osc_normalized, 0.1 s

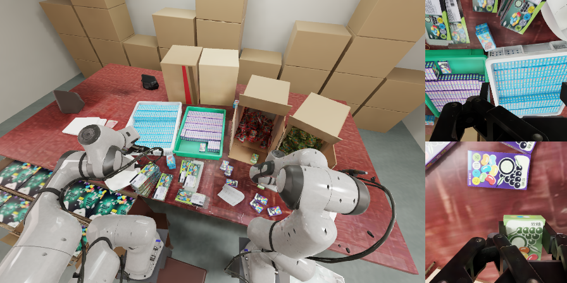R 385 -352 58, -5 1 -100, 39 92 -1, 46. L 353 360 394, 47 2 -88, 2 100 3, 88. Camera -114 -45 1078, 64 4 -77, 9 -100 2

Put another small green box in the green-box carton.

[0.007, -0.017, 0.003, -0.004, -0.005, -0.005, 0.89, 0.000, 0.000, 0.000, 0.000, 0.000, 0.000, -0.99]
